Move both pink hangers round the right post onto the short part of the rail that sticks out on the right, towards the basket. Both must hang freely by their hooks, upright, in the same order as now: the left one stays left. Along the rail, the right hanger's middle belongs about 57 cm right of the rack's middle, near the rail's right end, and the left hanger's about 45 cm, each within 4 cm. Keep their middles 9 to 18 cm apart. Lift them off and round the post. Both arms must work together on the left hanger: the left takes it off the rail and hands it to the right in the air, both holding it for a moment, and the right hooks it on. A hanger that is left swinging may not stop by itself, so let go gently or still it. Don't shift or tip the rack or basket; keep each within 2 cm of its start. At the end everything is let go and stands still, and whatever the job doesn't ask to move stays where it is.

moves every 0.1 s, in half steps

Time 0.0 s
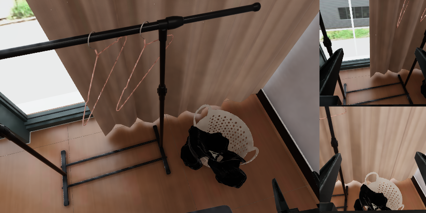C560 R580634279485499599599491515093 L417638249490503599599499510093

R500484508498500502460 L503494507498502500460
R501466516498500502460 L506490511496504501460
R499450528495498503461 L508488520493506503461
R495440538493498503480 L510484524493506505480
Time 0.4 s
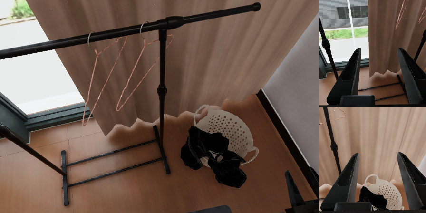C560 R581627282485499599599492515044 L417635251492504600600499508043

R493448537491498502492 L510488522491506504492
R493452546491500502500 L507490526489504502500
R488452553491498502500 L510486533491506502500
R483450558491498502500 L509486536491506504500
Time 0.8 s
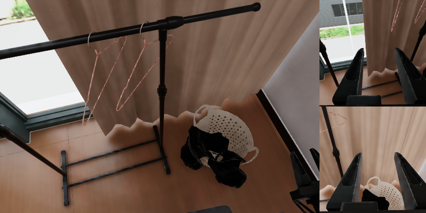C560 R579617290485503599599495515040 L419632256496507600600501504039

R488470538494498501500 L505496525491504502500
R486474540494500501500 L507496528491504502500
R480466551 L511492537491508502500
R471456564494498501500 L512490545489508504500
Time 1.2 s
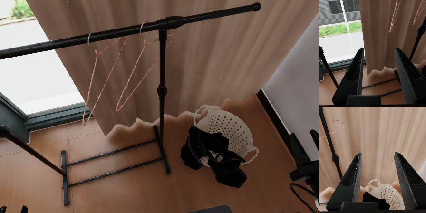C560 R577610298486505599599496514040 L420630262498511599600502502039

R474478542494494501500 L510498531491506502500
R479480545494498501500 L512502531491508502500
R475474554 L513500539491508502500
R467468567496500501500 L509500547489506504500
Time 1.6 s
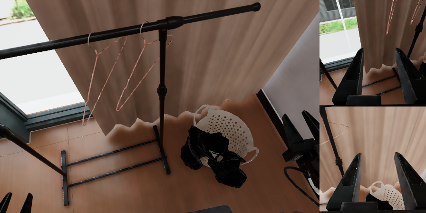C560 R573604307484507599599497516040 L422628269502515599600503498039

R475486544 L508504532491504502500
R471490545 L508506532493506503500
R465482554496500501500 L511506539493508503500
R454480567 L509510547491506502500
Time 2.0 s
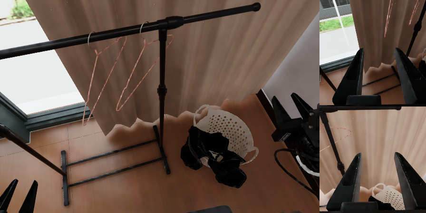C560 R568601315484509598599497516040 L423628274505517598600504495039

R471492545 L508510532491504502500
R467496544 L508512532491506502500
R459492551496500501500 L511510539494508501500
R449490563 L509514547493506503500
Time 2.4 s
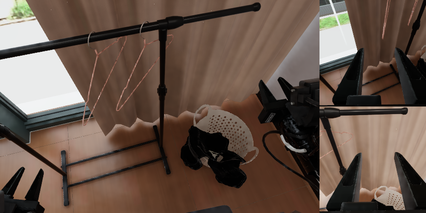C560 R561599325484510598599498516040 L425629282508521598600504491039

R465500544 L506514530493504503500
R463504544 L508516530494506501500
R454500550498498502500 L509516536494506501500
R441500560 L509522547491506502500
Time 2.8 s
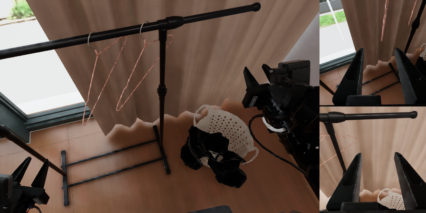C560 R554598334484511598599498517040 L426631289510524597599504488039

R462506539 L508518530493506503500
R460510539496500499500 L507520528493506503500
R450506545 L508520534494506501500
R439510553496498501500 L508526542494506501500
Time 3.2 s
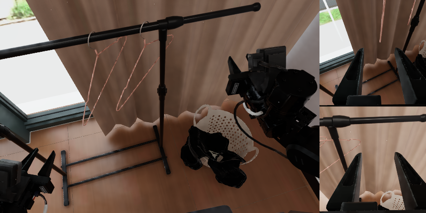C560 R546598342484512598599499517040 L427634295514526596599504485039

R456514536 L507522528494504501500
R457516534 L507526528493504503500
R448516539 L508524534496506501500
R436520549496500499500 L511532539494506501500
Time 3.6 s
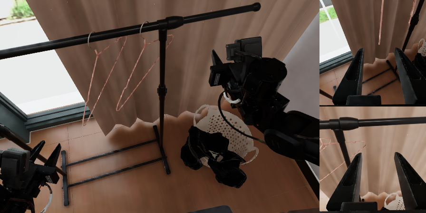C560 R537600349483514598599499517040 L428637301516528595598504482039

R455520534 L505526525493504503500
R453522530 L508528524493504503500
R446522534 L511528529496506501500
R433526540 L512538535494508501500
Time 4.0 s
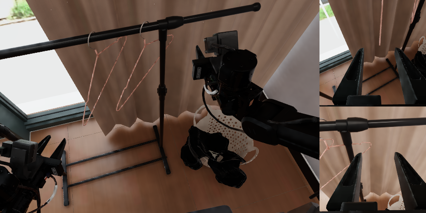C560 R528603355484515598599499517040 L429642306518531593598504480039

R454526528 L508530524494506501500
R452528525496498499500 L506530522494504501500
R446524528 L507530526496504501500
R433528532 L508540532496506501500
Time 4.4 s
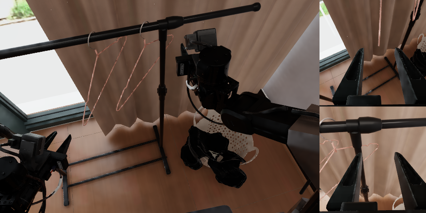C560 R519606360483515597599499517040 L430646311520533592597503477039

R453530523 L506532522496506501500
R453534521 L504534519494504501500
R445534522498500500500 L506534522496504501500
R430538523 L509542528496506501500
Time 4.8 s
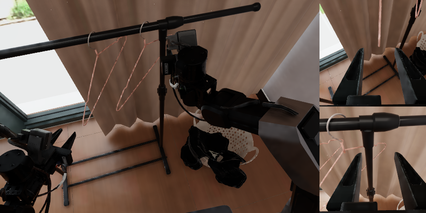C560 R509611364483516597599499517040 L431652315523535591597503475039

R452534517 L507534518494504501500
R454540516 L505532515494504501500
R450536515496500499500 L507528516
R445532512 L505532515498504502500
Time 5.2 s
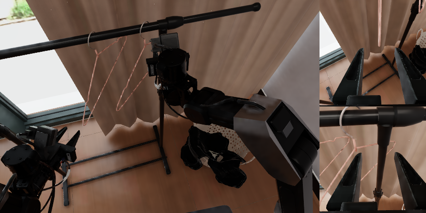C560 R501617367483517597598499518040 L432657318524537590596502473039

R453536509 L506532511496504501500
R472526507 L505520507
R479520504 L505514507
R479516504 L505512507500504502500
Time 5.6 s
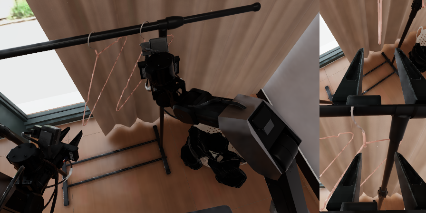C560 R495621369483518597598498518040 L432661320525538589596502472039

R477514502 L505514507
R479516502 L503512505
R481516502 L503510505
R483514503 L503510505498502500500
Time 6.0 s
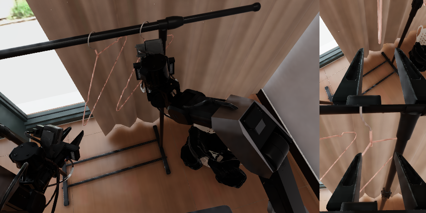C560 R493623369483518597598498518040 L432662321525538589596502472039

R484512501 L503510505
R484514501 L504510503
R488510500 L504508503
R492506500 L504504501
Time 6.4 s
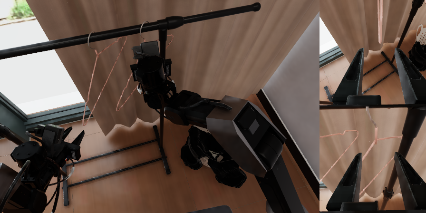C560 R490625369483518597598498518040 L432664321526539589596502471039

R496502499 L504502501
L504502501
L504502501
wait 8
R498500512500500500493 L506504511
R495504524498500500493 L510510522
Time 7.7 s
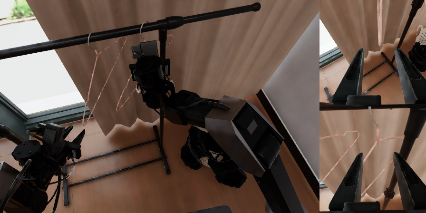C560 R489625370483518597598499518036 L433664323526538589596502471039

R496510544 L517518540
R495516558 L519528551500502500500
R500516543 L514520533
R497520538 L511522529
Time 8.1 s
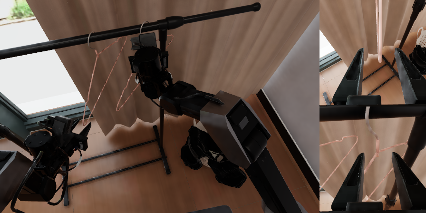C560 R488626378483519597599499517034 L436667331527537589595502470039

R495516538 L510518533
R495510534 L510516531
R500512533 L510518524
R499512528 L508514522
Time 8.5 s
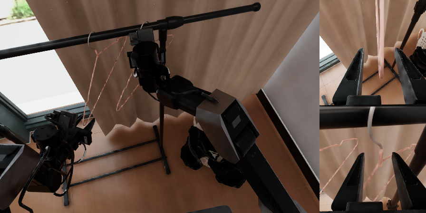C560 R487627384483519597598499518034 L438669336528537589595502469039

R499510524 L506512520
R501510515500500498487 L502508511498498500481
R503506507500500498487 L500504502498498500481
R504502503500500498493 L500502500498500500491
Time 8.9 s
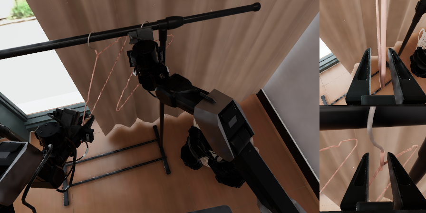C560 R486629386483519597598499517022 L438671338527538588595502470021

R504500503
R502498502
R502498502
R504500503500500500479 L498498500500498500479
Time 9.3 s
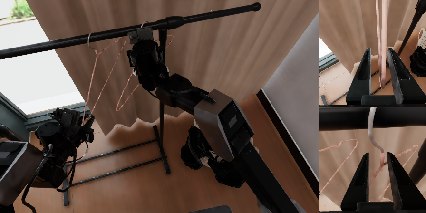C560 R486628386483519597598499517015 L438671338527538588595502470014

R502500502500498500479 L498498500500498500479
R504500503500500498493 L500500498500500500493
R504498503
hold
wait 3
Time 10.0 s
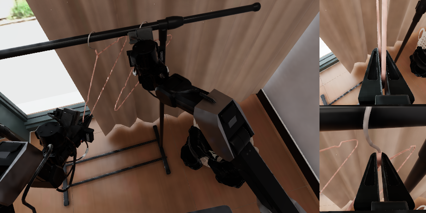C560 R486628386483519597598498518005 L438671338527538588595502470003

R502488502 L500484500
R502476502 L500468500
R502478500 L502472500
R502486502 L501478504
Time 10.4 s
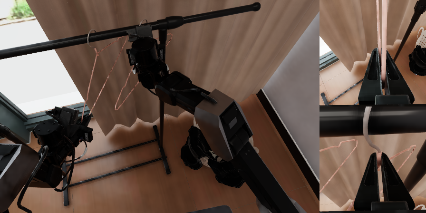C560 R486627386483520597598497518005 L438668337527540588595501470003

R502492500 L501490504
R502494500 L499494504
R502496500 L499494504
R502496500 L500494502
R502496500 L500494502
R502496500 L500494502
R502494500 L500494502
R502494500 L500494502
R502494500 L500494502
R502494500 L500494502
R502496500 L500496502
R502496500 L500496502
R502494500
R502494500
R502496500
R502496500
R502494500
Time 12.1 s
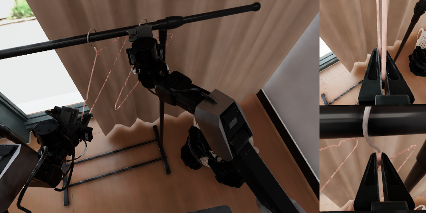C560 R486627386483520597598498518005 L438668338527539588595501470003

R502494500
R502494500
R502494500
R502494500
R502496500
R502496500
R502496500498492502496 L504500499500496500497
R500496498498486502496 L511500498500492500497
R506492499498478502496 L524502494500488500497
R505492497496472501496 L531502490498486498497
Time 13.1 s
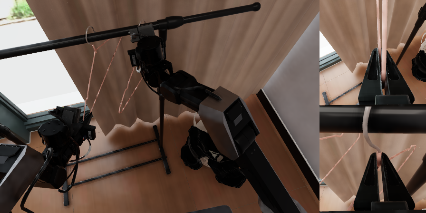C560 R485628385470522593595499531005 L440667338520538590597502478003

R509490498495468503496 L539502489498482498497
R507486495495466503496 L543504490498478498497
R509488496495466503496 L544502492498480498497
R507490495495466503496 L540506494498484500497
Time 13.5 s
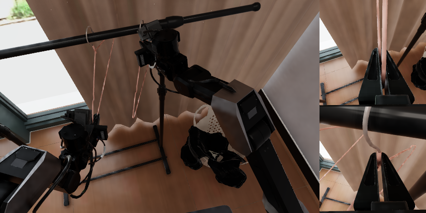C560 R485627384447525581584502554005 L446666337506538592600500494003

R507488497496474501496 L530500494498490500497
R507488497498480502496 L522494490498494500497
R502474492500488502496 L508488489
R504462491 L506478491
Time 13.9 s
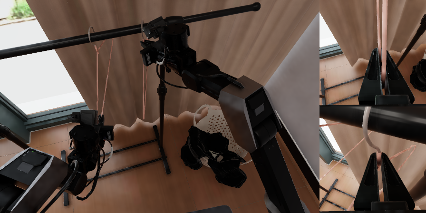C560 R486627384438528573577504564005 L450665335502539592600500498003

R501454484 L500476488
R500452478 L501476486
R500458469 L501478484
R497464463 L500480482
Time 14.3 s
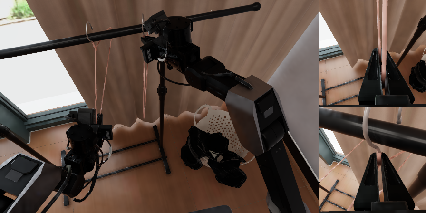C560 R486620380438527574577504564005 L450660333502538592600499498003

R499474445 L500482480
R501478431502496500496 L499484475
R505482420502490502496 L501490474
R514482419504488503496 L501492474
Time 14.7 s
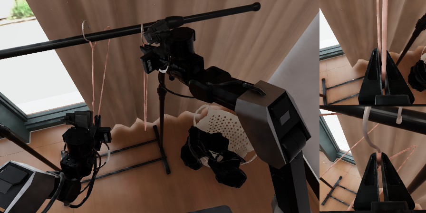C560 R487618368435527572575504566005 L450657330502538593600499498003

R518484418506488503496 L501496474
R511488443504492501496 L500500482
R511488443502492500496 L502500478
R515490434504490503496 L506502471
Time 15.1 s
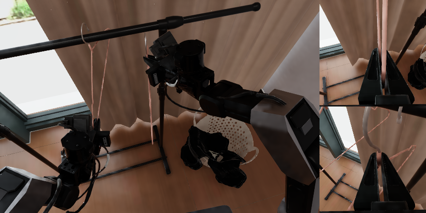C560 R489618359432525569572503570005 L450656327502538592600499498003

R520494420504488501496 L509500463498504500497
R513490441504490501496 L507500473
R523488445504490503496 L510502467
R534490441504490503496 L517502456500504500497
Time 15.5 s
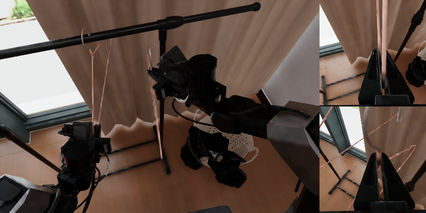C560 R493618345427524564566502575005 L452655320504538592600499497003

R544494431502488500496 L522506447498506502497
R532488453504492503496 L515504464
R542488461504492503496 L517502465500504500497
R555492458502490502496 L519502457500506500497
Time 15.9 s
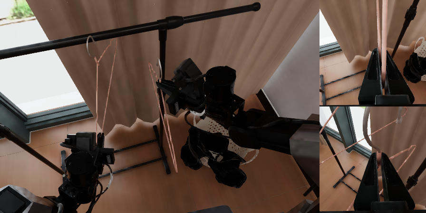C560 R500619336422524558560502580005 L455655313506538592600499494003

R568496454500490500496 L522506447498508502497
R547488466504494503496 L514504462
R551488477504496503496 L515502462
R563494480502494500496 L521504457498504500497
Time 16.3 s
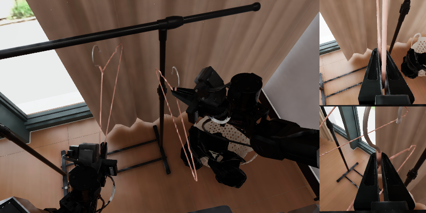C560 R510618330418523553555501584005 L459655306508538592600499491003

R579496483500496500496 L528504448498510502497
R554492486 L517504465500506502497
R555494500 L521502467500504500497
R564500508 L528504461498506502497
